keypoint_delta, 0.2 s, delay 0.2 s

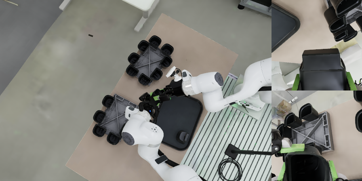R 120 1282 271, -79 60 -11, 40 64 66, 62. L 104 1292 256, 40 64 65, -57 -39 73, 65. Camera 1528, 0 97 23, 100 0 0

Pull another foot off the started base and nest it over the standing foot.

R514491500494492493504507509 L499500499525513473476485531
